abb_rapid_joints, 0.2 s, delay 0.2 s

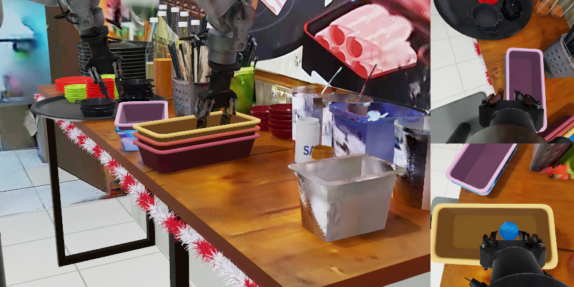R joints 36 75 -95 68 55 -27 -50, 545 19 52, -4 24 -97, 99 13 -1, 57. L joints 154 22 -108 -126 -159 -41 -76, 389 272 115, 28 17 -95, 91 -35 20, 29. Camera -29 -1101 392, 44 85 -27, 89 -46 0
T_ROB_R: MoveAbsJ [35.6,74.9,-95.3,68.2,55.1,-27.1,-50.2], vmax, fine, tool0;
T_ROB_R: g_MoveTo 57.4;
T_ROB_L: MoveAbsJ [154.4,21.8,-108.0,-126.1,-159.2,-40.6,-76.1], vmax, fine, tool0;
T_ROB_L: g_MoveTo 28.8;

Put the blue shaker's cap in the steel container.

T_ROB_R: MoveAbsJ [36.8,74.7,-95.3,68.8,55.3,-27.5,-50.4], vmax, fine, tool0;
T_ROB_R: g_MoveTo 37.1;
T_ROB_L: g_MoveTo 30.1;
